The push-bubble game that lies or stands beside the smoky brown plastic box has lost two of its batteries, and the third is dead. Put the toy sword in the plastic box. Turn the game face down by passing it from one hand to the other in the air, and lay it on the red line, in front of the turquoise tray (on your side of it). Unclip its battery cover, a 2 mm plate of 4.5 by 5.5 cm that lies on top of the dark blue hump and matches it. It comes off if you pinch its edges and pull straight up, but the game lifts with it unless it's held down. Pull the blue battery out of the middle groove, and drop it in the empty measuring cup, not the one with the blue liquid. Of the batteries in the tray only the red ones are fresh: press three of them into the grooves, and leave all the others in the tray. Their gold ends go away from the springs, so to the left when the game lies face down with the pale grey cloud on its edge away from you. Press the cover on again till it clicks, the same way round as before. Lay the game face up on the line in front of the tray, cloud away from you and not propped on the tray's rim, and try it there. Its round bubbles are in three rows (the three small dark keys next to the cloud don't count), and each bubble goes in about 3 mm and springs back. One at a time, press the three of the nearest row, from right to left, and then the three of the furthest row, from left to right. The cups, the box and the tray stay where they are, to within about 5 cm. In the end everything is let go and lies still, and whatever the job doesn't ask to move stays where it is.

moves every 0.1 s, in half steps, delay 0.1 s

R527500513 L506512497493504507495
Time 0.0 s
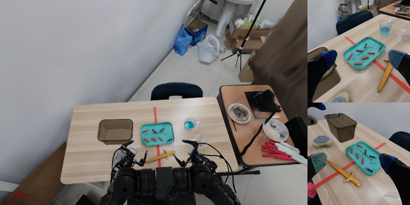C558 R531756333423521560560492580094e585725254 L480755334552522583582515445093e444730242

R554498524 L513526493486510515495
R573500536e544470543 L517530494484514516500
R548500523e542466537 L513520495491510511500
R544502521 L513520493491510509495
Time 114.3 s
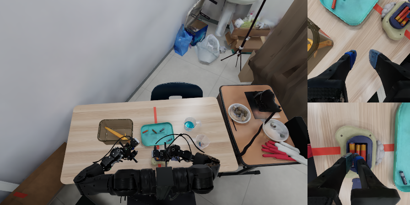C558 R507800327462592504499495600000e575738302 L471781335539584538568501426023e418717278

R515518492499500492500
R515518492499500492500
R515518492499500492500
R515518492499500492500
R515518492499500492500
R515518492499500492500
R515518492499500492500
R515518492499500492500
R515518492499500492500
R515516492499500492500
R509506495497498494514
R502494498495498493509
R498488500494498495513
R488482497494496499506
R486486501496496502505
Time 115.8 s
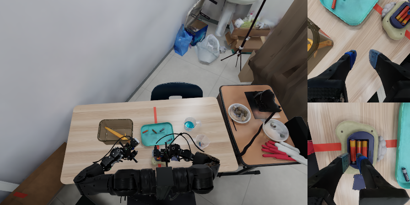C558 R509799327466594500499499600015e574738303 L471781335539584538568501426023e418717278

R488492503
R494500499
R496500498
R496500498
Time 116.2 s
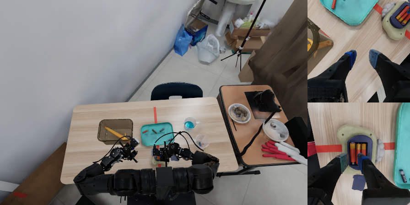C558 R508798327465594500498499600015e573738304 L471781335539584538568501426023e418717278

hold
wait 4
R486502499501500492494
R470502499499502486494
R454496497499500486493
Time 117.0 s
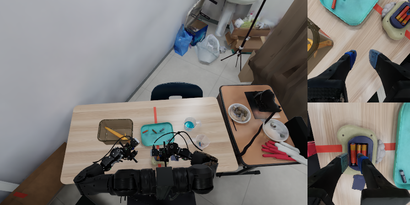C558 R505798327470595500498500600010e570739305 L471781335539584538568501426023e418717278

R458496498499500486500
R470502499501500488492
R478508502501500490495
R492518497501498494500
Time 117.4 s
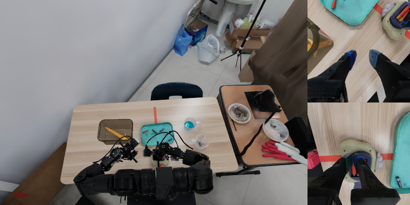C558 R498798327477597499498500600000e562742308 L471781335539584538568501426023e418717278

R496522498
R508514497e499508486
R512506497e506506485
R514500499
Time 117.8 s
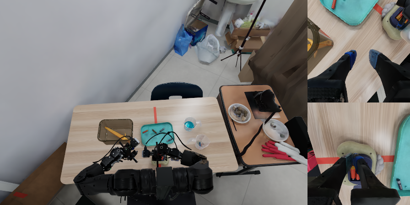C558 R498801326478598500497500600000e560743307 L471781335539584538568501426023e418717278

R516498502
R520500500
R518500500
R512492503
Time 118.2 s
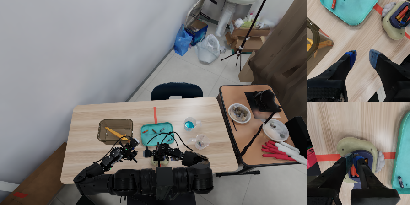C558 R501801327479598500497499600000e562743306 L471781335539584538568501426023e418717278

R508484505500502500500
R514488501499502506514
R522496500501500512509
R528502501501500512506
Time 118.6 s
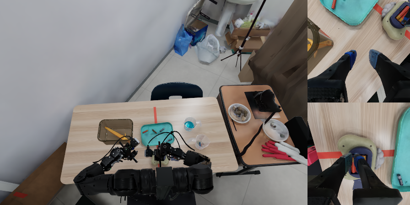C558 R503799327474597500498499600010e565742306 L471781335539584538568501426023e418717278

R517502496
R512500499500500504507
R512498499501500508507
R520500500501502508505
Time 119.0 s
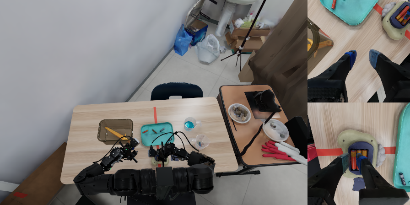C558 R505799327469595500498500600014e570740304 L471781335539584538568501426023e418717278

R520502500499500508500
R514500499499500506500e522484502
R510500501e515488506
R506500499
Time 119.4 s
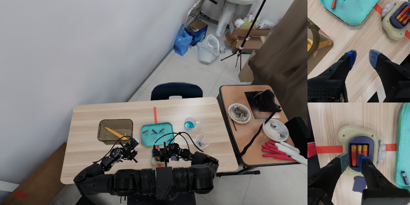C558 R508799327466594499498500600015e573739303 L471781335539584538568501426023e418717278

hold
hold
hold
hold
hold
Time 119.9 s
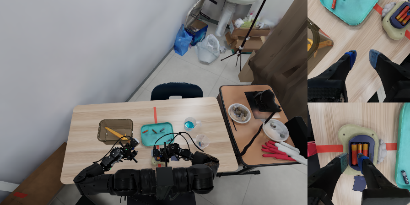C558 R508799327465594499498500600015e574739303 L471781335539584538568501426023e418717278

hold
R500500500500500500485
R500500500500500500485
R500500500500500500495
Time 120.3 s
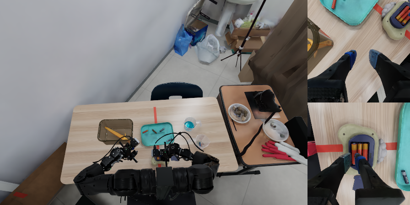C558 R508799327465594499498500600000e574738303 L471781335539584538568501426023e418717278

hold
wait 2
R500504500506502501500
R498506500510504501500
R499512494
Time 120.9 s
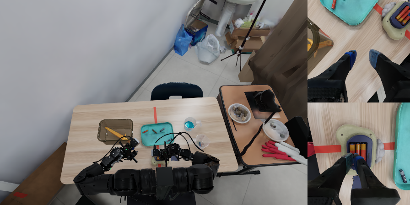C558 R508799328465593504499496600000e574738303 L471781335539584538568501426023e418717278

R497516492
R502514496
R510514497
R515514495
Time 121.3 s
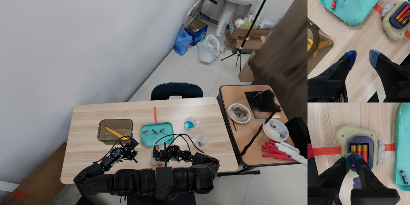C558 R507800327463593505499495600000e574739302 L471781335539584538568501426023e418717278

R517516494
R521518492499500494500
R519518494499500494500
R519518494499500492500
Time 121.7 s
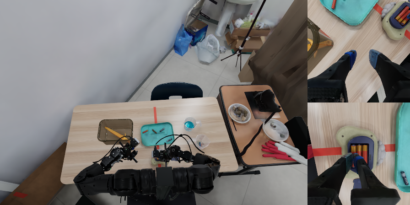C558 R507801327461592505499495600000e575739302 L471781335539584538568501426023e418717278

R519518496499500492500
R519518494497500492500
R519516494497500492500
R519516496499502492500
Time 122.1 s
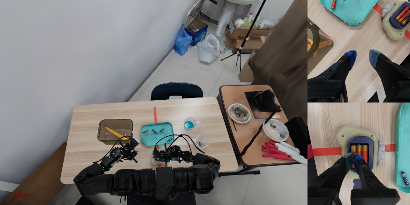C558 R507801327461592504499495600000e575739302 L471781335539584538568501426023e418717278

R519516496499502492500
R512510497499500494500
R512510497499500494500
R512510499499500494500
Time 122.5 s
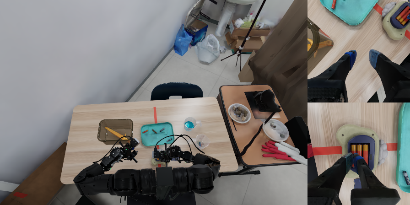C558 R508801326462592504499495600000e575739302 L471781335539584538568501426023e418717278

R512510499501500494500
R512510499501502494500
R512510499501500494500
R512510497499500494500
R512510497499500494500
R512510499501500494500
R512510499501500494500
R508494501
R502478504501502494500
R500478516496500498500
R491480525492496503500
R490486539491496505500
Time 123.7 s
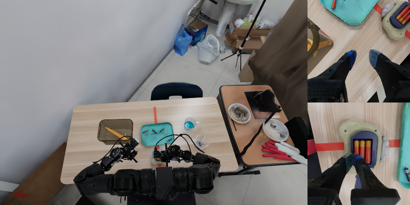C558 R510800327467594500498500600000e574738303 L471781335539584538568501426023e418717278

R488490537491496505500
R490500523495498506500
R487506509
R490506503e497496512
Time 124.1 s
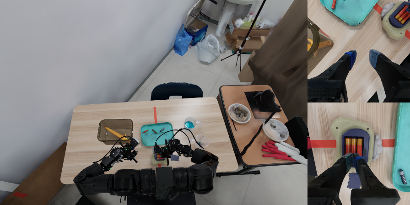C558 R510801331466594494495504600000e573737307 L471781335539584538568501426023e418717278

R498504504e501492510
R502506498498500500500
R508506499
R512508497
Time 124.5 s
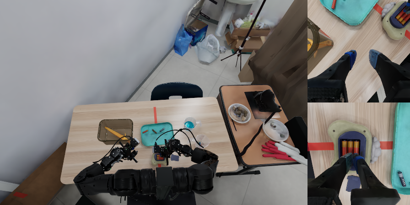C558 R509801331464593495496504600000e573737308 L471781335539584538568501426023e418717278

R515512493
R515512495
R515512495
R515510495
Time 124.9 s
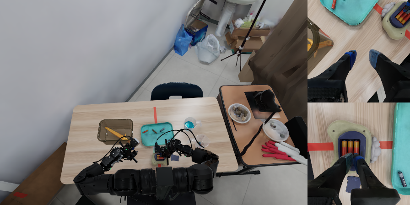C558 R510801331462592496497503600000e573736307 L471781335539584538568501426023e418717278

R515510495
R515510495
R515510495
R515510495
R515510495
R515510495
R515510495
R515510495
R515510495
R515510495
R515510493
R514478497
R514446501502500496500
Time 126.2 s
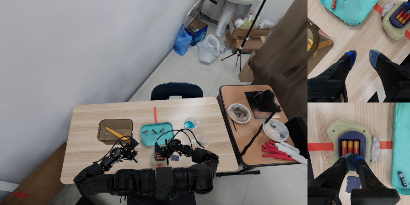C558 R511801331465593495497504600000e575735307 L471781335539584538568501426023e418717278

R533448509504508500500
R541460514505512509500
R537482508504510504500
R538492506504510504500
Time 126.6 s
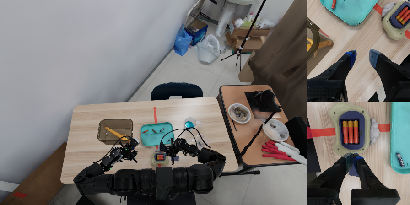C558 R523796332469595498503503600000e582731304 L471781335539584538568501426023e418717278

R539492508505510509500
R563498515506514503500
R559510512504514502515
R547520511504514504515
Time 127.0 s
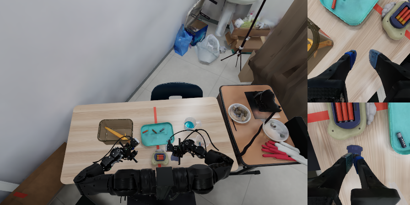C558 R532797333466594503511501599003e588727300 L471781335539584538568501426023e418717278

R535518508504510502512
R508522503502504502540e500498502
R486526501502502504540e489510509
R482530496500498504527
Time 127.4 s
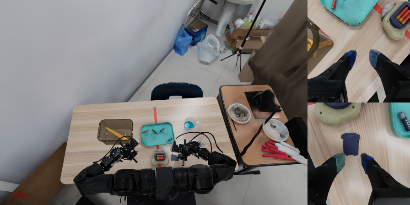C558 R538803333468595505516500599047e589726298 L471781335539584538568501426023e418717278

R476522498501498506507
R480518498
R480510498
R480506500
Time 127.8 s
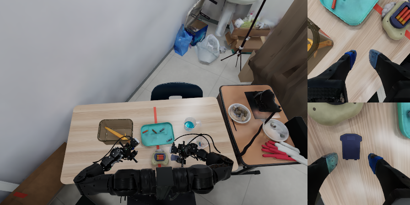C558 R537807332467594506515499599054e587728299 L471781335539584538568501426023e418717278

R480506500
R478508496
R478508498
R478506498
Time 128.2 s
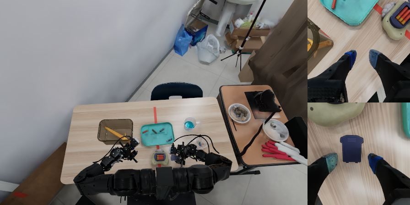C558 R536810331468594506515499599054e586730299 L471781335539584538568501426023e418717278

R480500500
R482496500
R484494502
R484494502
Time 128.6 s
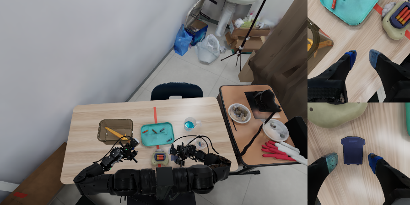C558 R536811331467594506516499599054e586730299 L471781335539584538568501426023e418717278

R484494502
R484494502
R488494503
R492496503
R496498504
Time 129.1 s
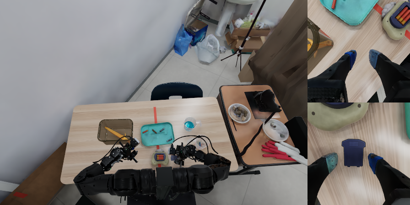C558 R534810331466594506515499599054e586731299 L471781335539584538568501426023e418717278

R496498502
hold
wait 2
R498508498
R494518495498502500500
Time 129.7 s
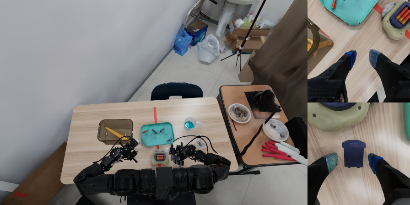C558 R533810331465594506515499599054e585731299 L471781335539584538568501426023e418717278

R501518494
R513514491
R517512494
R515510493
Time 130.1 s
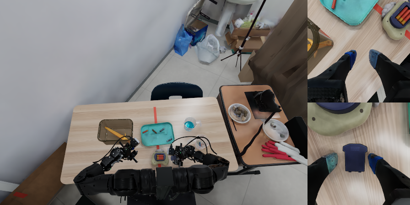C558 R532812331463593506516500599054e584732299 L471781335539584538568501426023e418717278

R515510493
R515510493e501504490
R515510493499502494476
R517510496499502492476
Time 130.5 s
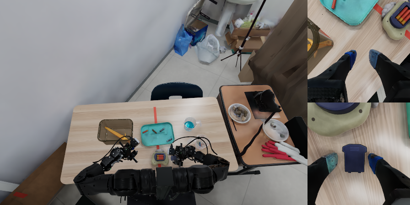C558 R532812331462592506516500599045e584732298 L471781335539584538568501426023e418717278

R515510493499500494485
R515510493499500494487
R515510493499500494487
R515510493499500494487
R508494501
R503480506
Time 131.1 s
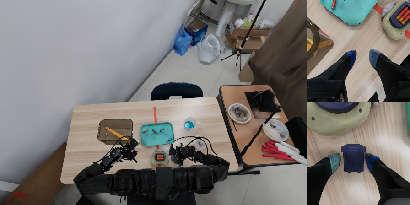C558 R533812331464593506517500599044e584732298 L471781335539584538568501426023e418717278

R499482506
R499490508
R501494506
R501494506
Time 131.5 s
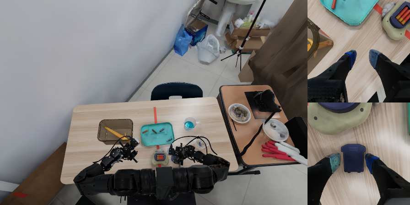C558 R533811330466594505517501599044e585732298 L471781335539584538568501426023e418717278

R501496506
R501496506
R500496504
hold
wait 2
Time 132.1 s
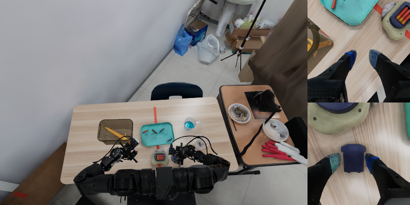C558 R533811331466594506517500599044e586731298 L471781335539584538568501426023e418717278

hold
R500474500
R500448500
R500434504
R496434502
R478446502502496502490
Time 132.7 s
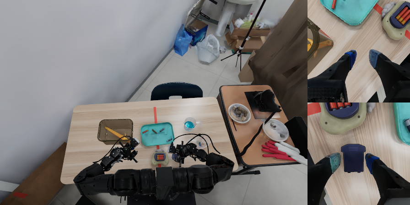C558 R533799331466594505518501598044e588728298 L471781335539584538568501426023e418717278

R462460502504492502490
R442480498502488502490
R426494494498486502490
R422498496498484502490
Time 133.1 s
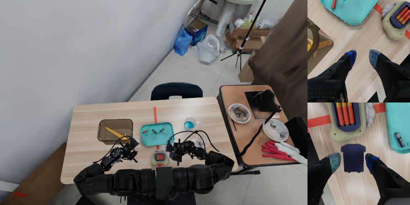C558 R524794331465594504510500599044e586729301 L471781335539584538568501426023e418717278

R432500495498486500490
R452502499498490498490
R460506496498492500490
R468508497500494498490
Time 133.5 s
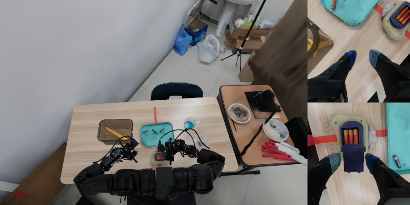C558 R513793331465594501504500600044e579734305 L471781335539584538568501426023e418717278

R472508495500494498490
R476506498
R488506499
R492510495
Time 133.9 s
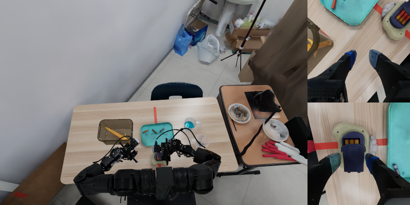C558 R509794331465594500501500600044e575735307 L471781335539584538568501426023e418717278

R495514493
R491516491
R489516489498498502490
R489516487
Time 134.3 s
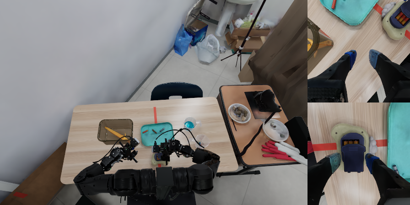C558 R508796331465594501501499600044e574736307 L471781335539584538568501426023e418717278

R493512491
R495508493
R496504496
R497504494
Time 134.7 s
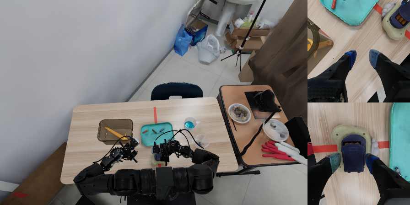C558 R508797331465594500501500600044e574737307 L471781335539584538568501426023e418717278

R497504494
R495504493
R496502496
hold
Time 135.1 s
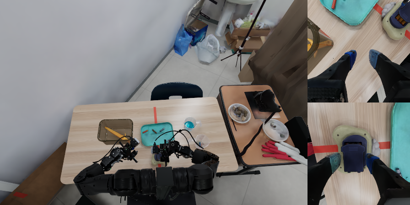C558 R507797330465594500500500600044e574737307 L471781335539584538568501426023e418717278

hold
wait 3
R498508500
R496516498
R494514495
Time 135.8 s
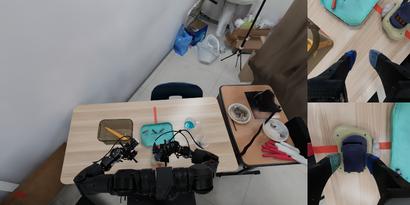C558 R507799330465594500500500600044e573737307 L471781335539584538568501426023e418717278

R494508495
R496506500500498500490
R498510500
R500512500
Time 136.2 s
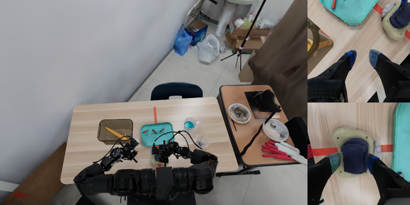C558 R506800329464593500500500600044e572738306 L471781335539584538568501426023e418717278

R506512501
R510510499
R510508499
R508506499
